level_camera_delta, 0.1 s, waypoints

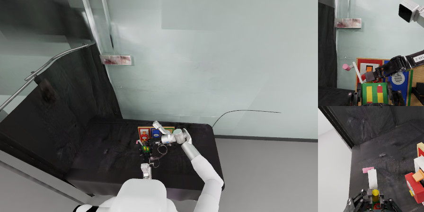R -90 956 513, -92 40 1, 17 36 92, 13. L -85 979 496, -9 -28 95, 99 -10 6, 52. Camera 1186, 1 74 68, 100 -1 0

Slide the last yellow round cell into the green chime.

R500501499501500501512 L500500500500500500485
